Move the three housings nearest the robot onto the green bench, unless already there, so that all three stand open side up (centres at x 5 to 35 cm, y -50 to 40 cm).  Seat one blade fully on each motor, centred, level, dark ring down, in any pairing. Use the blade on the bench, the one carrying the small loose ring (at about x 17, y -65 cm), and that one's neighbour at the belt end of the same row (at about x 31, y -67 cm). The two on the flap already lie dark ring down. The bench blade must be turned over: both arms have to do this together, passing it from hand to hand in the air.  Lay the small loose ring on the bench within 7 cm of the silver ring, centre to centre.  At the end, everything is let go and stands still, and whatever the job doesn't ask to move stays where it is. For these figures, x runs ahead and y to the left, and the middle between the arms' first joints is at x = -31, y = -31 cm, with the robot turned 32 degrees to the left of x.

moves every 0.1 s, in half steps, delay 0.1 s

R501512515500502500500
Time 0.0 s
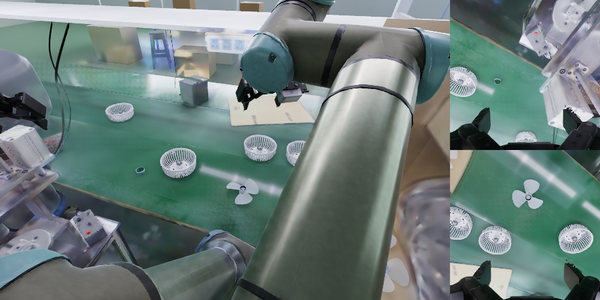C538 R527570389490587549403502476088 L388570358489587549403501477088

R500524527498504500500
R501554564497508497492
R502574589495512497492
R502596613495516497486
R503602618495518497493
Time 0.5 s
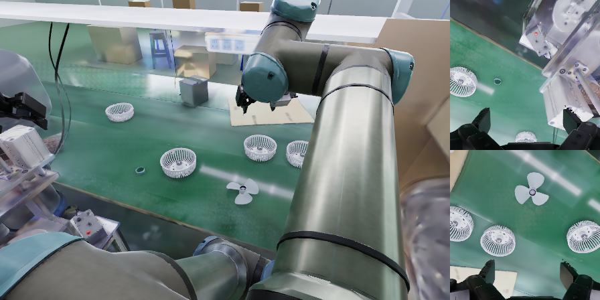C538 R527580401494588547402503482080 L388570358489587549403501477088

R502606622495516497487
R502604622495516497493
R500604621495516497487
R502602622495518497493
R502602622495518497487
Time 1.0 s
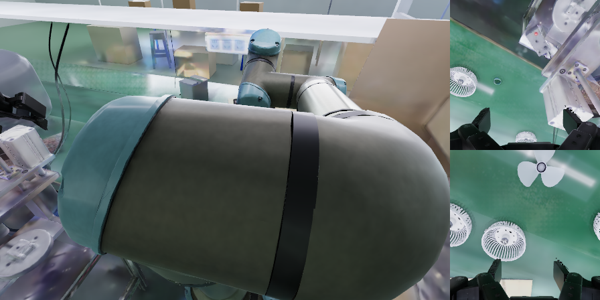C538 R527604428502590544400505495063 L388570358489587549403501477088

R502602622495518497493
R502602622495516497487
R502604622493516496493
R501608617495516497487
R501614611495516497493
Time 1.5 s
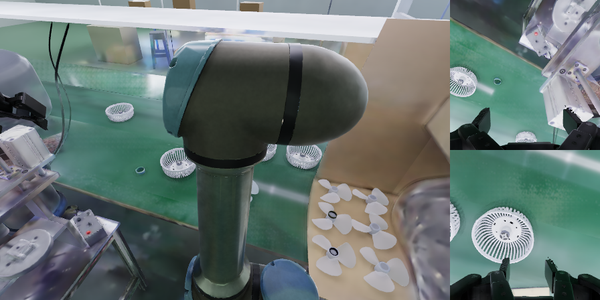C538 R528627456510592539401508508046 L388570358489587549403501477088

R501622584497512497492
R502628562497508497500
R499604529
R501574515
R500532502
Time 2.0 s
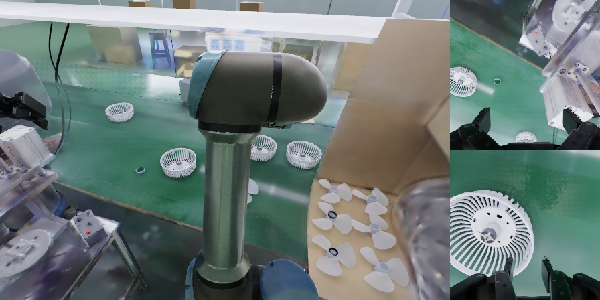C538 R528652471515592536402510515038 L388570358489587549403501477088

R500516500
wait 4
R499504498
R495508495
R493518494
R493528494
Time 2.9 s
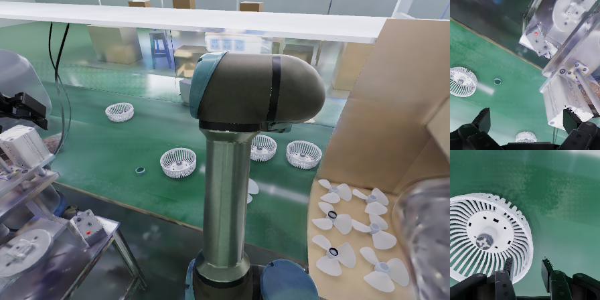C538 R528656470515592536402510515038 L388570358489587549403501477088

R497534497
R499532498
R500526500
R500522500
R500514500
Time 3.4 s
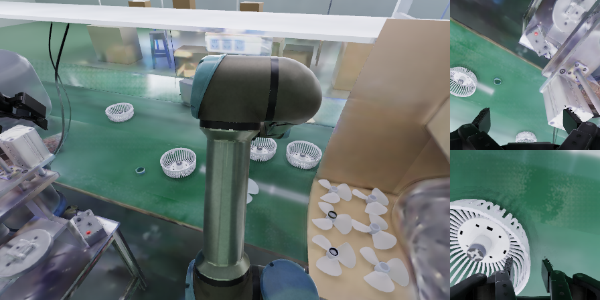C538 R527662470515592536402510515038 L388570358489587549403501477088

R500510500
R500504500500500500463
R500502500500500500463
R500502500500500500465
R500502500500500500481
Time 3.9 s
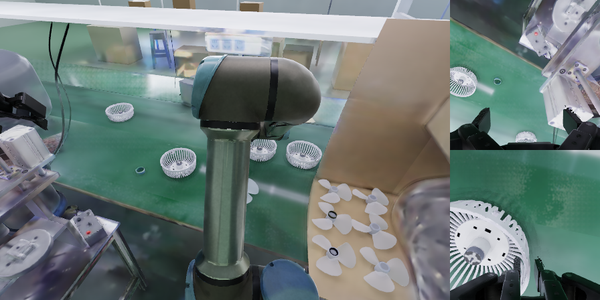C538 R527664470515592536402510515012 L388570358489587549403501477088

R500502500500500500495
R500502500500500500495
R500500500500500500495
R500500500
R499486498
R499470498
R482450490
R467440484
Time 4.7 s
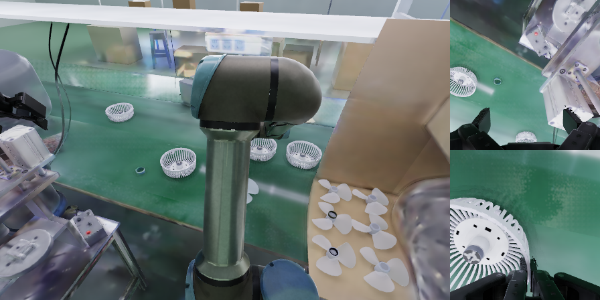C538 R527662469515592535402510515005 L388570358489587549403501477088

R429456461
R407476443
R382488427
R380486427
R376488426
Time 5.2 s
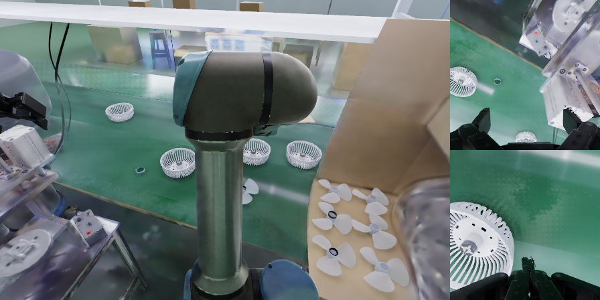C538 R508655458515592535402510515000 L388570358489587549403501477088

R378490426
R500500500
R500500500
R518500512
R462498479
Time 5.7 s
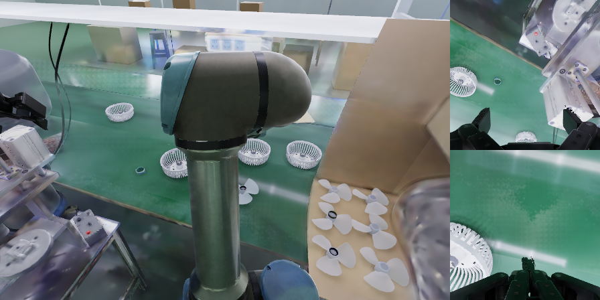C538 R497655451515592535402510515000 L388570358489587549403501477088

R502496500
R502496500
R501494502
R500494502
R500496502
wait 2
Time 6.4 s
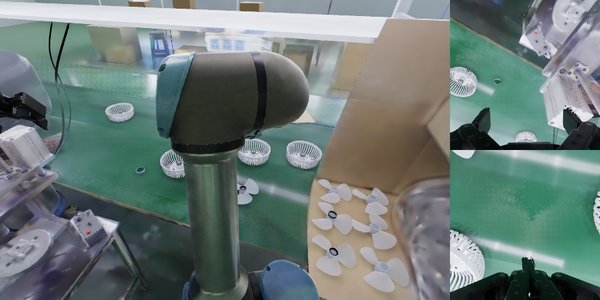C538 R494654450515592536402510515000 L388570358489587549403501477088

hold
R517494508500500500514
R533492516500500500506
R575482538500500500522
R605476553500500500510
R614480558500500500528
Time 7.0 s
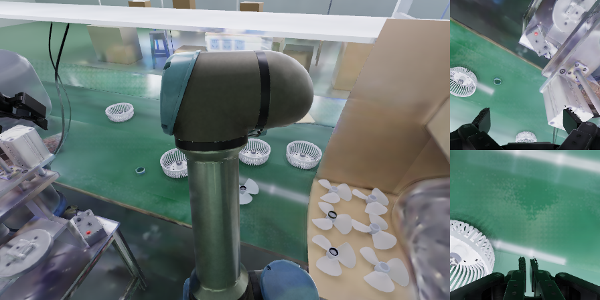C538 R503652454515592536402510515014 L388570358489587549403501477088

R597494550500500500514
R559522528498500500512
R531540516
R505534503
R502518500
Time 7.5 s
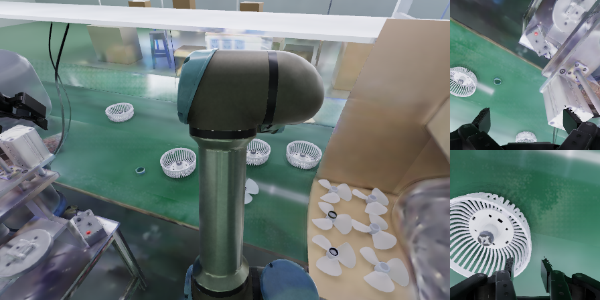C538 R519653462515592536402511515036 L388570358489587549403501477088

R500506498
R500504498
R500504500
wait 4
R500516500
R501530502
R501542502
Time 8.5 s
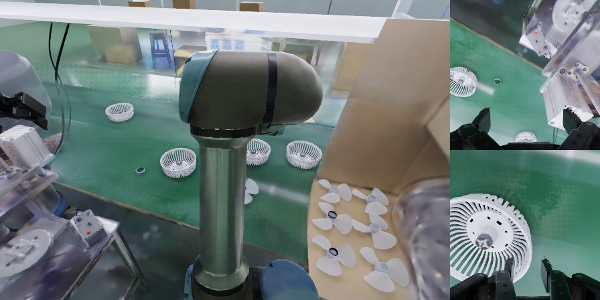C538 R519656462515592535402510515036 L388570358489587549403501477088

R501542502
R500534500
R500524500
R500514500
R500510500
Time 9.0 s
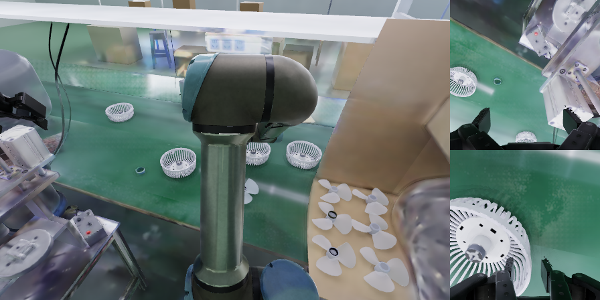C538 R519663463515592535402510515036 L388570358489587549403501477088

R500504500500500500464
R500502500500500500464
R500500500500500500466
R500502500500500500482
R500500500500500500495
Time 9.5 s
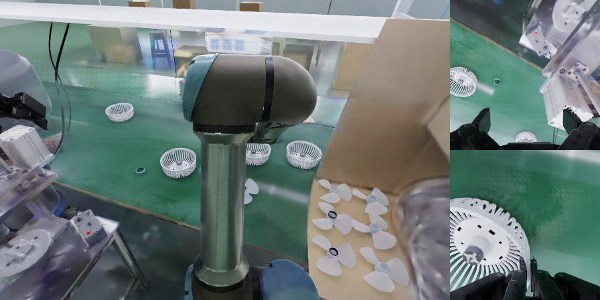C538 R519664463515592535402510515006 L388570358489587549403501477088

R500500500500500500495
R500500500500500500495
hold
R500484500
R498468500
R480450489
R461442481
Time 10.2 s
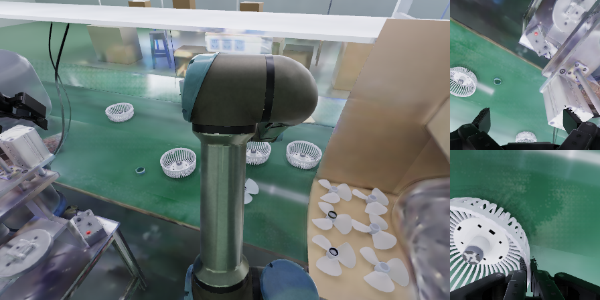C538 R519662462515593535402510515006 L388570358489587549403501477088

R421456459
R396474443
R372488431
R373488429
R389496439
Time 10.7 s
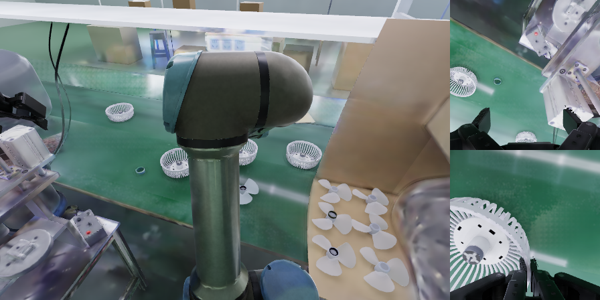C538 R498655451515592535402510515006 L388570358489587549403501477088

R408506447
R445530471
R469548482
R493546496
R497532497
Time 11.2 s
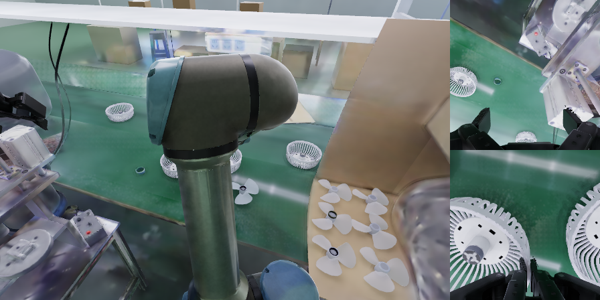C538 R483660443515592535402510515006 L388570358489587549403501477088

R500512500
R500506500
hold
hold
R500498500502500500526
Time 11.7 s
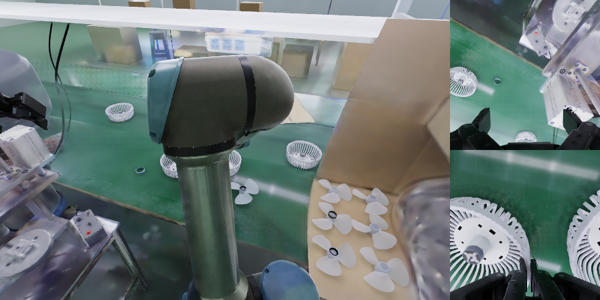C538 R483663443515592535402510515006 L388570358489587549403501477088

R500498500502500500526
R500498500500500500526
R498496500500500500513
R498480500
R500464500
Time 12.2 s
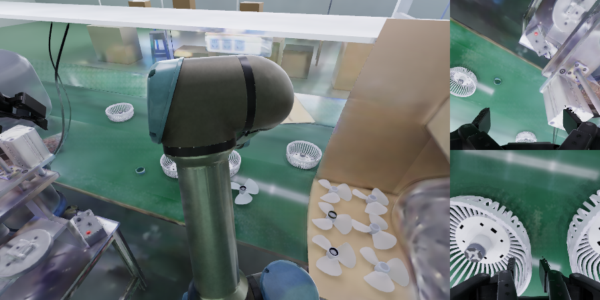C538 R483663443515592535402510515032 L388570358489587549403501477088

R518444504
R534434506
R579450512
R611474518
R644494524
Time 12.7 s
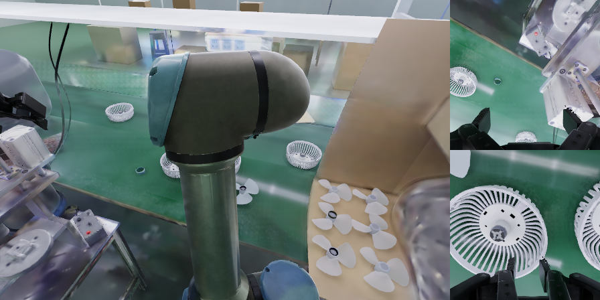C538 R491652444515592536402510515032 L388570358489587549403501477088

R648494525
R655494524
R653494523
R655494524
R654494526
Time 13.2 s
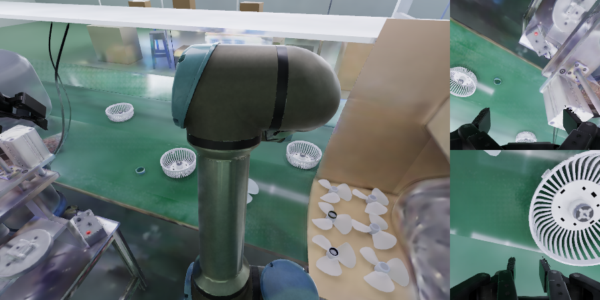C538 R525651449515592535402510515032 L388570358489587549403501477088

R654492526
R652494525
R653496523500500502505
R653498523500500502505
R631508520500500502505
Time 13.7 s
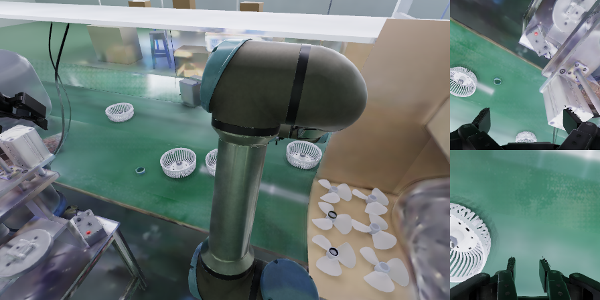C538 R560649455515592536402510515034 L388570358489587549403501477088

R607518517
R559534510
R532542505
R506532501
R504516499
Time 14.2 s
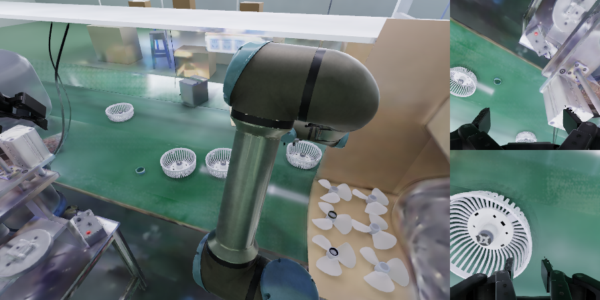C538 R578654458514592536402510515037 L388570358489587549403501477088

hold
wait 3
R497506497
R495508497
R493518496
R493526496
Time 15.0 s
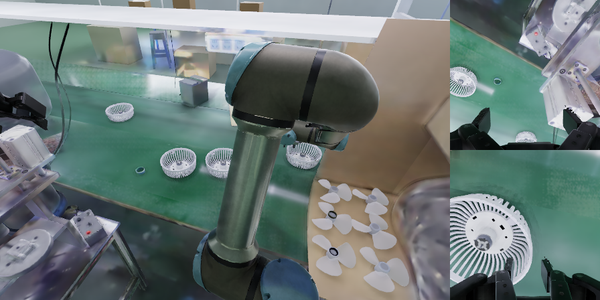C538 R578656457514592536402509515037 L388570358489587549403501477088

R495532497
R498530500
R500524502
R500520500
R498512500
